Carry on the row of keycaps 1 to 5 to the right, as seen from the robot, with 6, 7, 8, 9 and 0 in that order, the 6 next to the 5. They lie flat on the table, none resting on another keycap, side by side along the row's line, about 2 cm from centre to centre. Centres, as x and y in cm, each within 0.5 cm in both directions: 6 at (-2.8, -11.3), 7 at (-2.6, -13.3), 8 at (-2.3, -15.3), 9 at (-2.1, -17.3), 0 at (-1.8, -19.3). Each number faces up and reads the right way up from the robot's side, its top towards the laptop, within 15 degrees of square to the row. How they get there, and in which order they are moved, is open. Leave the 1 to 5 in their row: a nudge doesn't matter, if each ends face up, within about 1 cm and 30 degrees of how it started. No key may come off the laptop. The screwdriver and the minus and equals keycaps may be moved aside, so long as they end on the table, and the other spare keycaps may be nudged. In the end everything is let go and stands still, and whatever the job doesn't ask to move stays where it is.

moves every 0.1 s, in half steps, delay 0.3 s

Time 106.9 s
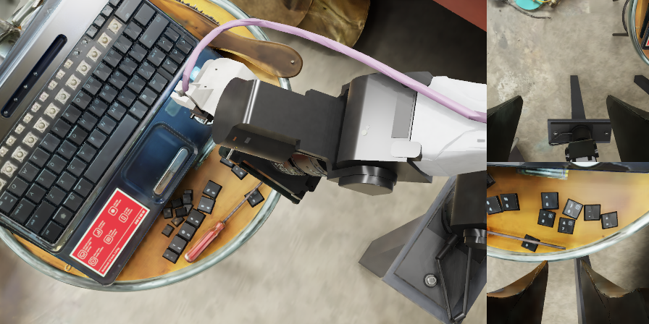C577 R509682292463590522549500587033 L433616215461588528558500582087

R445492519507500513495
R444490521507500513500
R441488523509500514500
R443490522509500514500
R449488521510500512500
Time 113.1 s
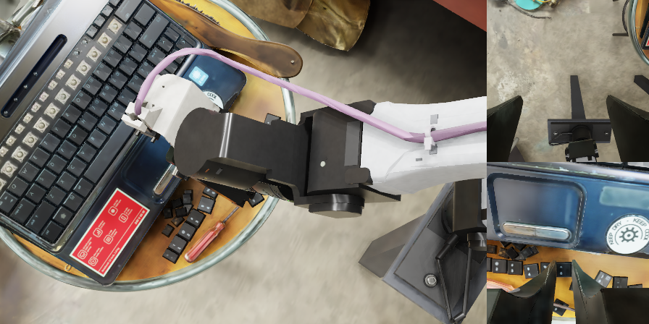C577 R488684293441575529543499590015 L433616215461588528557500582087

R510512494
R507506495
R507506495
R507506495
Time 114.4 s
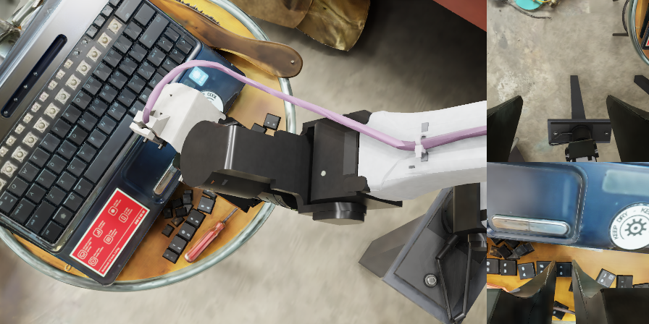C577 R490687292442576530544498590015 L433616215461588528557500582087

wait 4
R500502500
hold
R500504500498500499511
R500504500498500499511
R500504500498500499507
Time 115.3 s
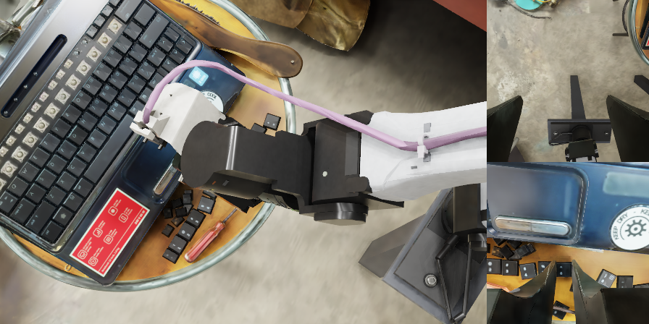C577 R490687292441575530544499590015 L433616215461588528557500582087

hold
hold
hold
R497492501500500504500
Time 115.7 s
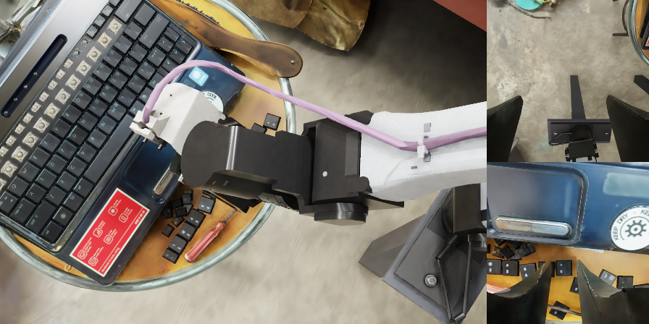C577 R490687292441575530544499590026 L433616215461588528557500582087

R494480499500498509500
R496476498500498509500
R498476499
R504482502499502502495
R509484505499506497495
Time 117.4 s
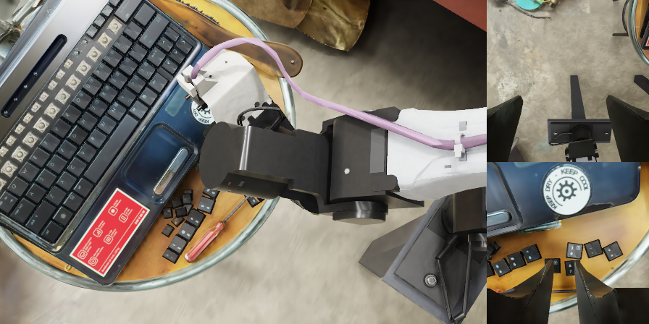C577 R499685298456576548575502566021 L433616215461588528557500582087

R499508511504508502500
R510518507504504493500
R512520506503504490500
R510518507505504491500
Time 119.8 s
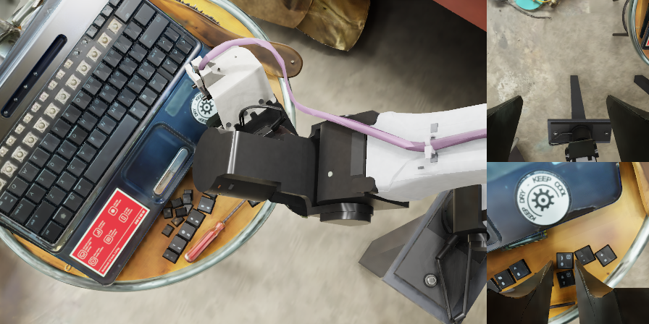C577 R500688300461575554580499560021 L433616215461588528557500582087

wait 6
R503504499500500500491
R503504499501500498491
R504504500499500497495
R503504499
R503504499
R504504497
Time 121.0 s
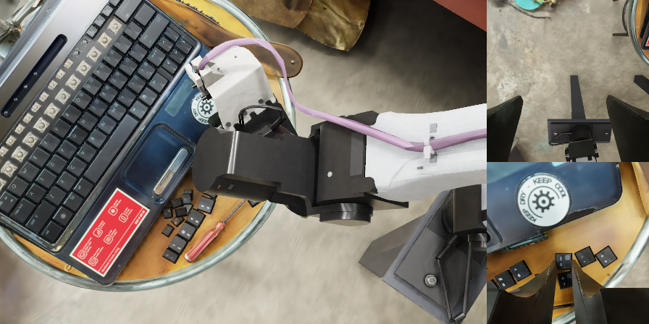C577 R500688300461574554580499560015 L433616215461588528557500582087

R496488498500500504500
R492474498501500512500
R493472501499500511500
R496468503499500511500
R495470504499496506500
R495468506499492506500
R494468512498480504500
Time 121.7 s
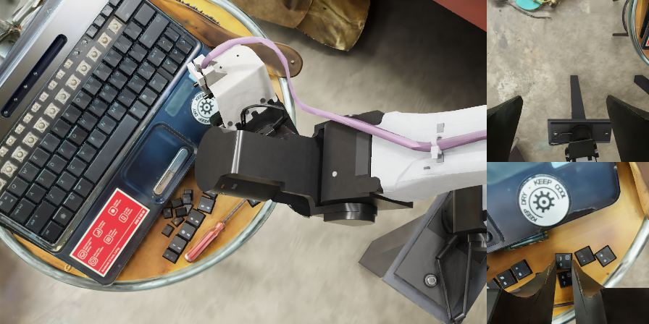C577 R500687300460574554580500560015 L433616215461588528557500582087

R491468518497470501500
R493474519498462499500
R493478514498456499500
R494480512499454502500
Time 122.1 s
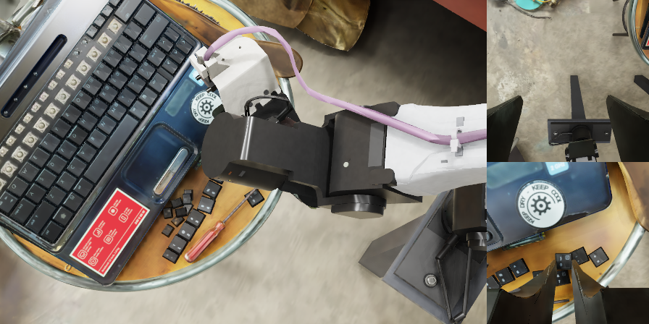C577 R501685303458574552577500564015 L433616215461588528557500582087

R494484512499452502500
R494486512499450502500
R493486510501450503500
R491490504502456505500
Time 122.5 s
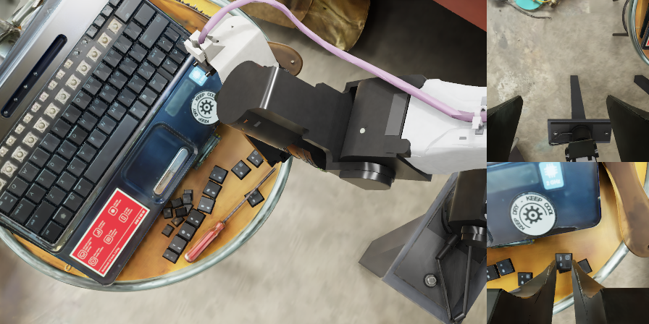C577 R502684307452576543565498576015 L433616215461588528557500582087

R487494500503464508500
R483498498500476509500
R483500498498484508500
R484504501499490506500
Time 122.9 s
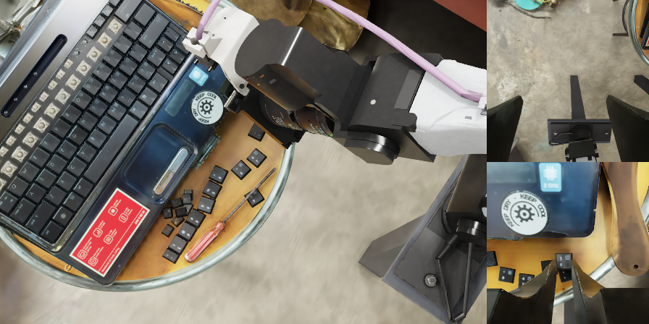C577 R503685310446577534550497587015 L433616215461588528557500582087

R487502500497494505500
R489502499498496504500
R491502500499496506500
R491504500499498506500
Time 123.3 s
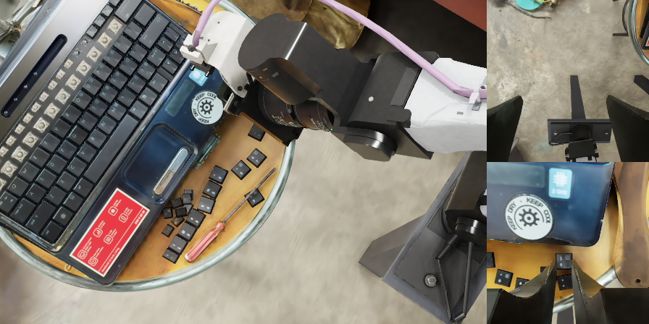C577 R501687310443576531545497589015 L433616215461588528557500582087

R492502498
R492496498
R495496497
R495496497
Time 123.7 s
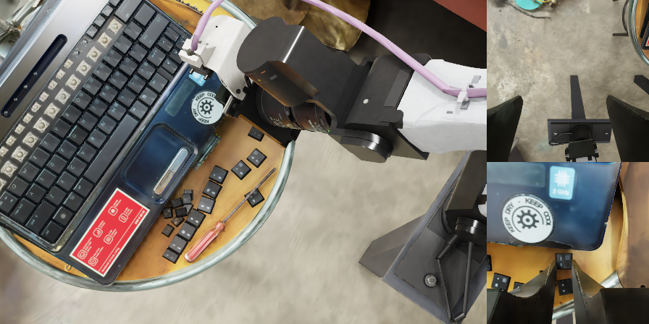C577 R500688310443576531545497589015 L433616215461588528557500582087

R495496497
R495496497
R495496497
R496496498
R497496501
R497496501
R497496501
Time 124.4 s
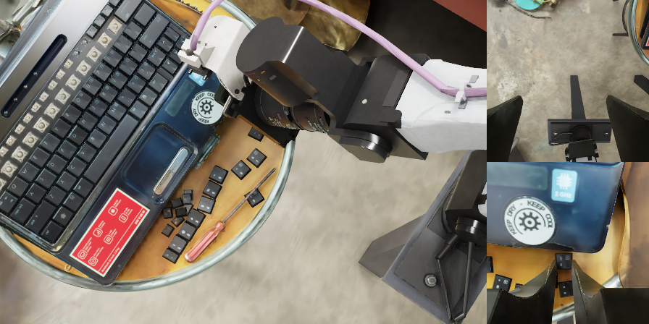C577 R500688310442576530544498590015 L433616215461588528557500582087

R499496502
R499496502
R499496502
R499496502
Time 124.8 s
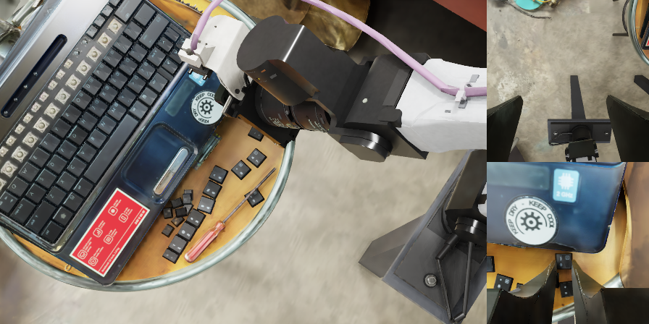C577 R500688310442576530544499590015 L433616215461588528557500582087

R499496502
R499496502
R499496502
R499496502
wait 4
R499500502500500500511
R499500502500500500511
R500500500500500500507
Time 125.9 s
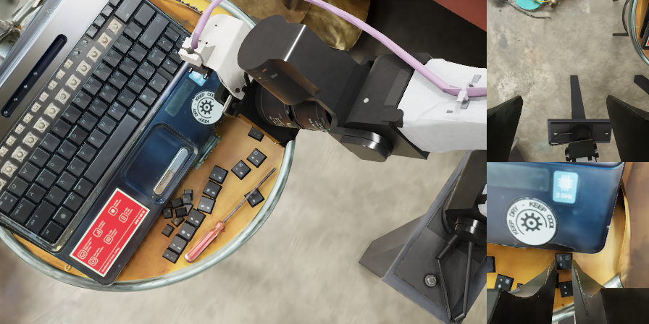C577 R500688310441575530544499590015 L433616215461588528557500582087

hold
hold
hold
R495488502503498504500
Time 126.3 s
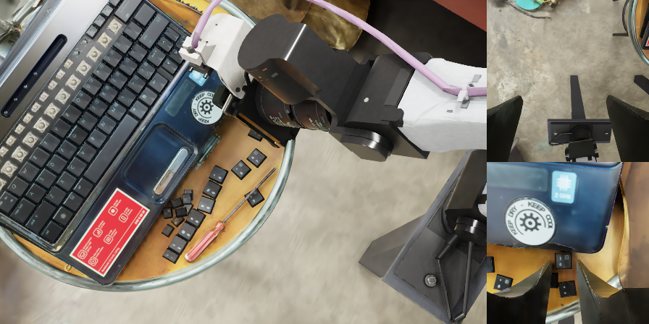C577 R500688310441575530544499590026 L433616215461588528557500582087

R491476504504498509500
R491474500504498509500
R495480497
R497486492502494496500
R497488485503488490500
R489482478507470481500
R474470475512452477500
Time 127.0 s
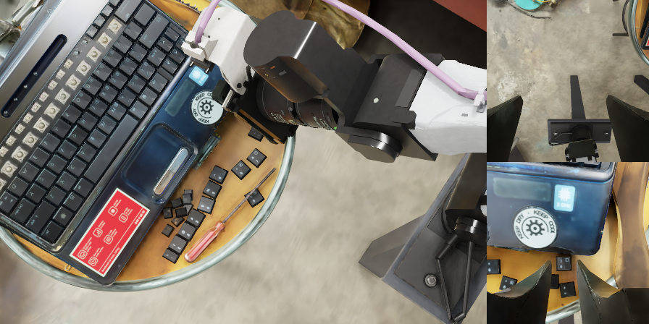C577 R500685310439573531544499590026 L433616215461588528557500582087

R469472473513440475500
R472482467511432474500
R474486464508428475500
R475486462507424479500
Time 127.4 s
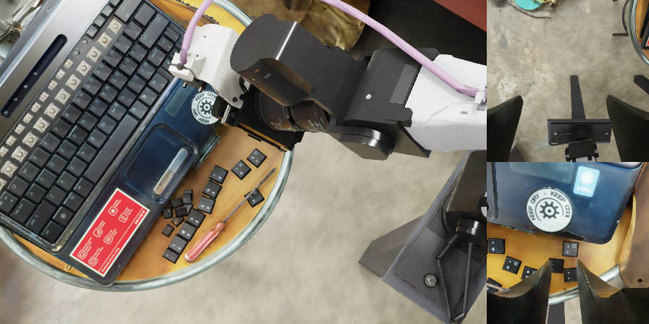C577 R501684306446581522528492596026 L433616215461588528557500582087

R473486461505422482500
R474490459503420486500
R475492458501418489500
R476492456498418490500
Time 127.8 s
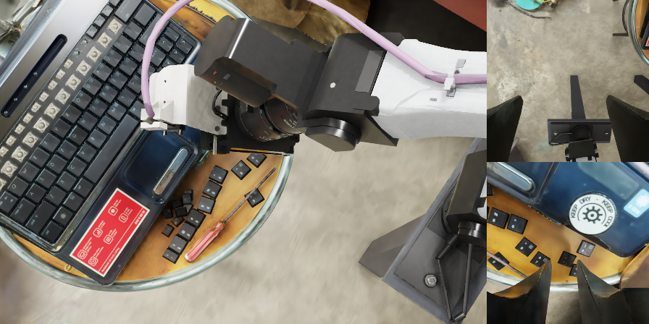C577 R500683301455589506492489599026 L433616215461588528557500582087

R476492456497418494500
R475494458492416498500
R476498463493432501500
R477502470493446505500
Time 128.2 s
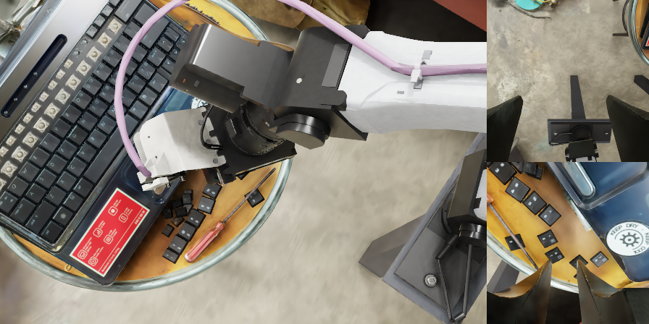C577 R500683295465593490455493589026 L433616215461588528557500582087

R477508479496464507500
R477512484496476507500
R482516486496486503500
R495522484494490495500
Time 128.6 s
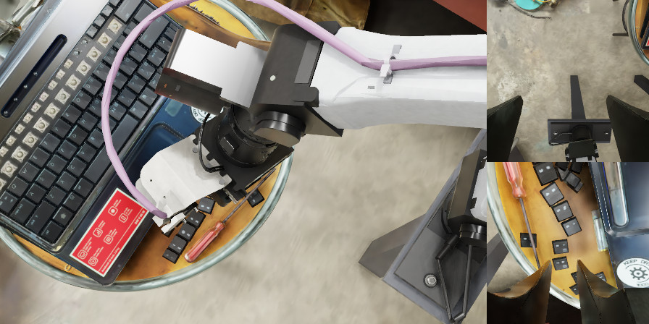C577 R498684292469593478433495574026 L433616215461588528557500582087

R501518485495492493500
R498512486496492495500
R496506487496494498500
R497506485496494498500
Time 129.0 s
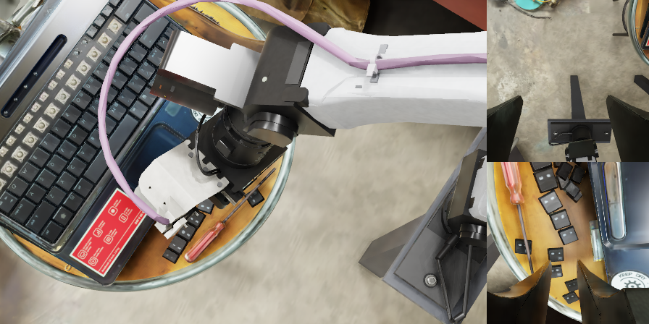C577 R497686292469592477431495572026 L433616215461588528557500582087

R497506485496494498500
R497506485496494498500
R498506490
R498502495
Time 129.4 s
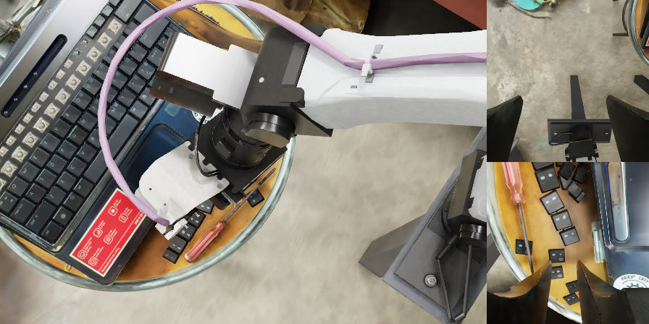C577 R497686291470592477430495571026 L433616215461588528557500582087

R497500496
hold
hold
hold
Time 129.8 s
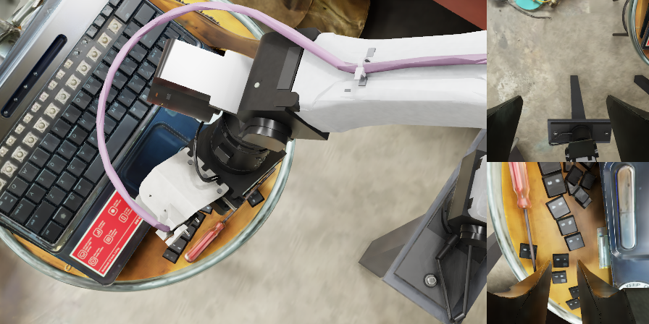C577 R497687290471592475429496570026 L433616215461588528557500582087

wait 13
R502508501497500496500
R505520498497500492500
R510522498497500489500
R510520498496500491500
R507512499
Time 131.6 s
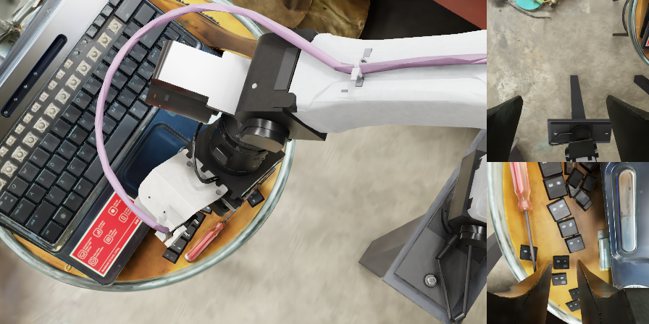C577 R497688290473593474428498570026 L433616215461588528557500582087

R510512498
R510512498498500495487
R510512498498500495487
R513512497498502495492
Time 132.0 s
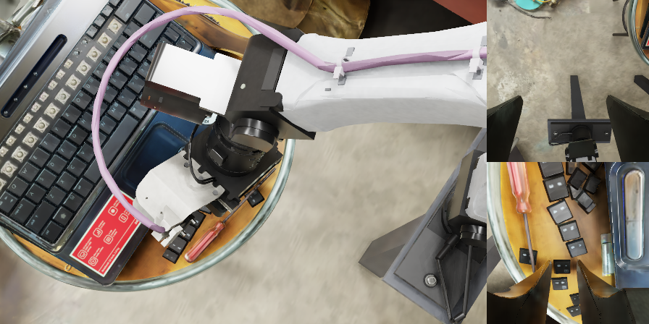C577 R497689290474593473428500570026 L433616215461588528557500582087

R515512497498502495500
R515512497498502495500
R515510497498502495500
R507492499499502502500
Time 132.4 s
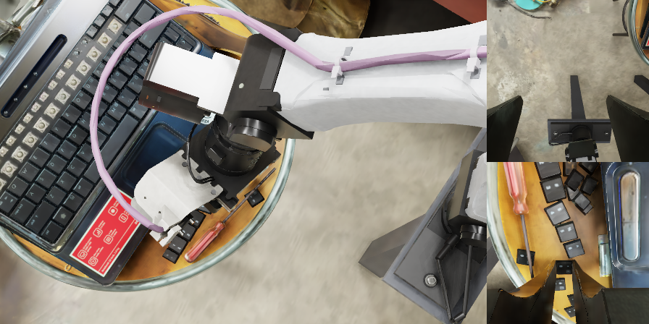C577 R496689290474593474428499569016 L433616215461588528557500582087

R500474500502502510500
R504472502502500510500
R505468503503500508500
R506468505503496508500
R504468509505492512500
R499466520510480519500
R497466528514470525500
R504474531516460526500
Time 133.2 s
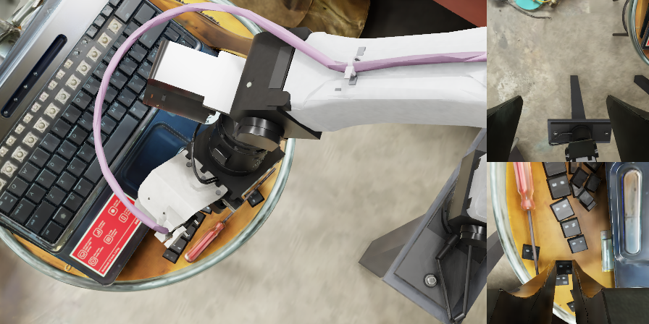C577 R497687290473593473427498568016 L433616215461588528557500582087

R507480531518456527500
R505490525515462523500
R500496518514470521500
R493500514511480514500
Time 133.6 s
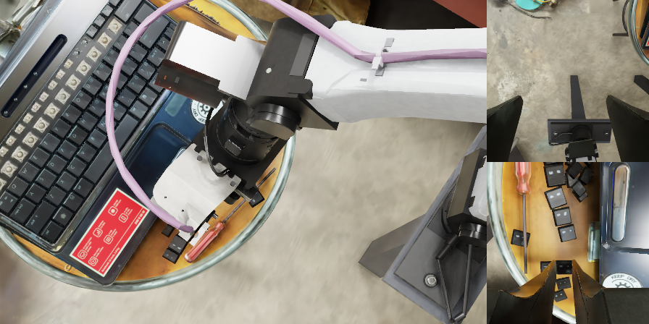C577 R497684294468591474418487555016 L433616215461588528557500582087

R494500511506490510500
R492502512503496506500
R498504508
R501510507
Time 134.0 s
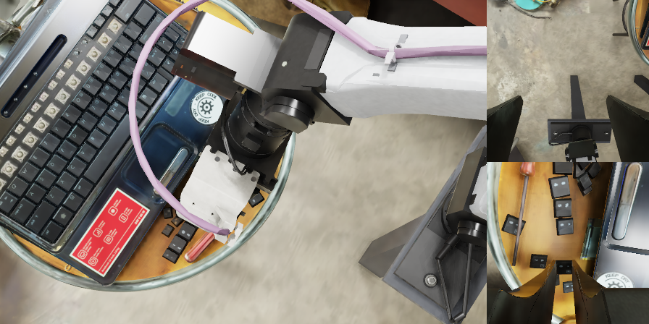C577 R496685296465590474413478544016 L433616215461588528557500582087

R501510507
R503514506
R507510504
R506504505
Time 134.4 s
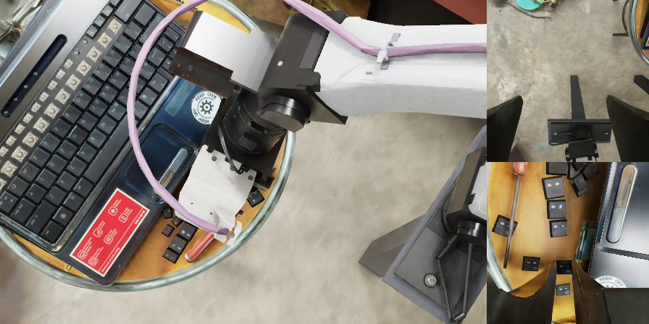C577 R495687296464590474412477542016 L433616215461588528557500582087

R504500505
R504498505
R504498505
R504498505
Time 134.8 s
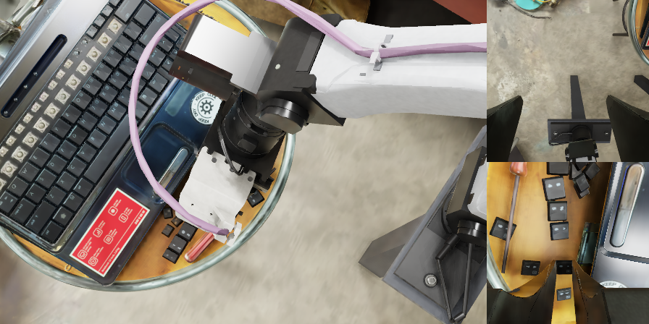C577 R495688296465590474412478543016 L433616215461588528557500582087

R503498504
R501496503
R501494503
R499494502
R499494502
R499496502
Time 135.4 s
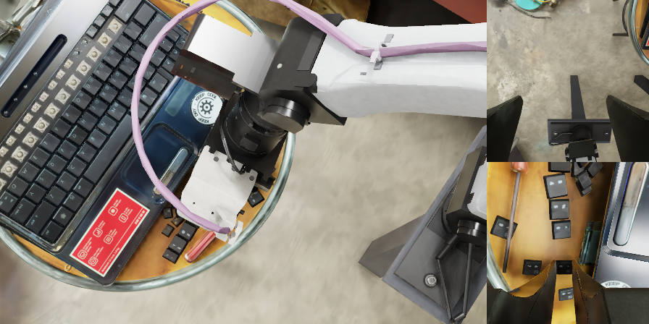C577 R496689297465590474413478543016 L433616215461588528557500582087

hold
hold
hold
hold
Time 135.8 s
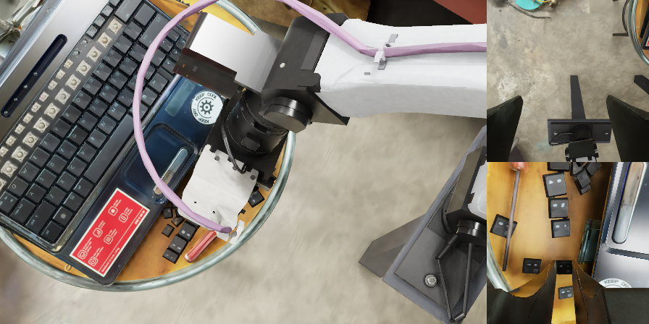C577 R496688297464590474413477543016 L433616215461588528557500582087

R499498502501500503510
R499500502502500501510
R500500500500500500507
hold
hold
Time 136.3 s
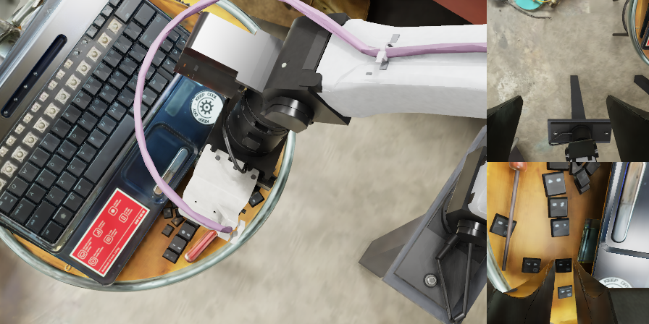C577 R496688297463589475413476543025 L433616215461588528557500582087

hold
R496492500501500503500
R492482503503500508500
R495476502503500508500
R500474500
R506478497498502499500
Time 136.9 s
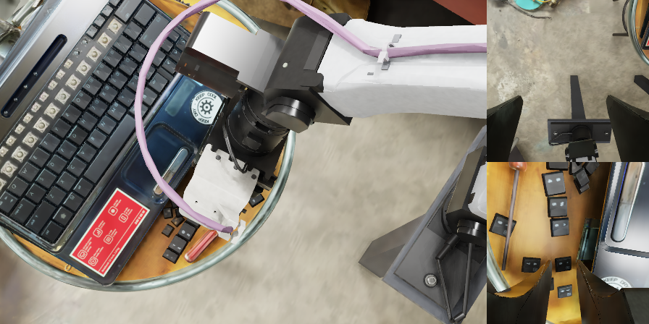C577 R496688297462589475413475543025 L433616215461588528557500582087

R509480496497506494500
R510480494490516488500
R506474492488526485500
R504476493487534482500
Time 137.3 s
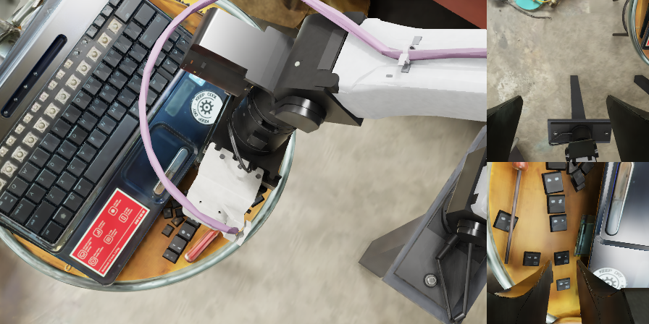C577 R498685296463589475413476543025 L433616215461588528557500582087

R505482491488538480500
R503492495491532482500
R500500496492526485500
R495508497496516491500
